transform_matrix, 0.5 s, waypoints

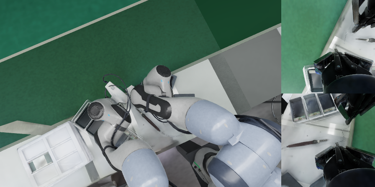R 485 1 31, -12 45 -88, 97 24 -1, 1. L 511 112 40, 8 -15 -99, -89 -46 0, 0. Camera 405 8 1032, 11 -5 -99, -42 -91 0
right matrix: -0.211 0.970 -0.120 0.485 0.857 0.243 0.454 0.001 0.469 -0.007 -0.883 0.031; gripper: 0.001
left matrix: 0.454 -0.888 0.076 0.511 -0.876 -0.460 -0.145 0.112 0.164 -0.001 -0.986 0.040; gripper: 0.000

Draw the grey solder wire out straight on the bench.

right matrix: -0.217 0.969 -0.120 0.484 0.857 0.248 0.452 -0.001 0.468 -0.005 -0.884 0.034; gripper: 0.000
left matrix: 0.456 -0.887 0.077 0.511 -0.874 -0.462 -0.148 0.112 0.167 0.001 -0.986 0.040
